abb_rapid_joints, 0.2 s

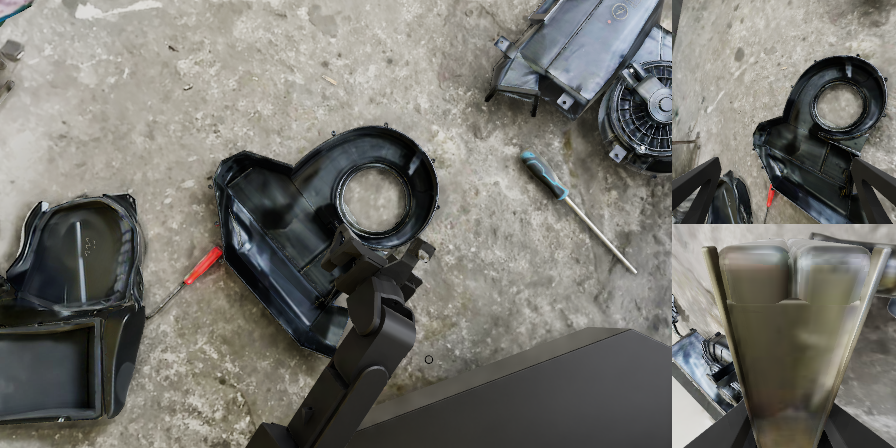R joints -7 41 -41 -35 -79 -25 58, 274 -680 141, 60 8 -80, -78 27 -56, 31. L joints 27 -31 -50 109 8 -2 -66, 450 118 335, 72 -14 -68, -62 -56 -54, 99. Camera 373 196 1465, 11 -4 -99, -34 -94 0
T_ROB_R: MoveAbsJ [-7.5,40.9,-40.7,-35.4,-78.9,-25.0,58.5], vmax, fine, tool0;
T_ROB_R: g_MoveTo 30.8;
T_ROB_L: MoveAbsJ [27.4,-31.4,-49.5,109.0,8.3,-1.9,-66.3], vmax, fine, tool0;
T_ROB_L: g_MoveTo 98.6;

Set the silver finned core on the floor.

T_ROB_R: MoveAbsJ [-8.4,40.5,-39.3,-27.3,-78.7,-20.7,56.9], vmax, fine, tool0;
T_ROB_R: g_MoveTo 0.0;
T_ROB_L: g_MoveTo 99.9;
